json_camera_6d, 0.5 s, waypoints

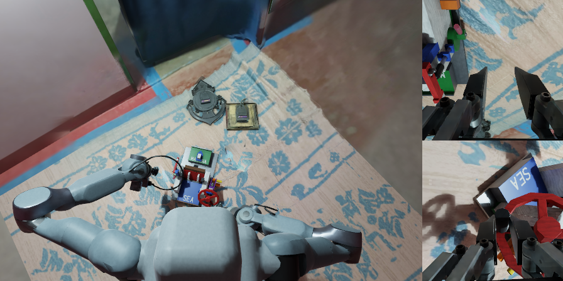R 5 339 1356, -49 5 87, -59 -76 -28, 15. L -287 148 1369, 6 11 99, -97 -21 8, 29. Camera 1555, 0 -35 -94
{"right": {"position": [0.005, 0.339, 1.356], "rotation": [-0.647, 0.649, -0.400, -0.585, -0.759, -0.284], "gripper": 0.015}, "left": {"position": [-0.287, 0.148, 1.369], "rotation": [-0.221, 0.970, -0.098, -0.974, -0.214, 0.079], "gripper": 0.029}}

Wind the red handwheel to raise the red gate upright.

{"right": {"position": [-0.050, 0.326, 1.361], "rotation": [-0.646, 0.642, -0.412, -0.580, -0.764, -0.281], "gripper": 0.000}, "left": {"position": [-0.287, 0.148, 1.369], "rotation": [-0.221, 0.970, -0.098, -0.974, -0.213, 0.079], "gripper": 0.029}}
